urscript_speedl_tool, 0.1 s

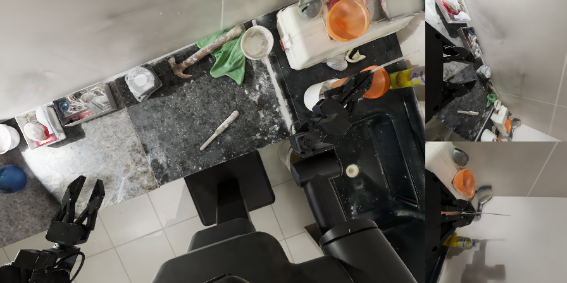R 405 626 118, 68 1 74, 74 -4 -68, 5. L -358 590 -175, 19 45 87, 98 -1 -21, 43. Camera 880, -3 99 -10, 100 3 0

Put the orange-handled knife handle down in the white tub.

speedl(in_tool([-0.113, 0.000, 0.011, 0.00, 0.00, 0.00]), a=5) # right
rq_move(255) # right
speedl(in_tool([0.000, 0.000, 0.000, 0.00, 0.00, 0.00]), a=5) # left
rq_move(148) # left
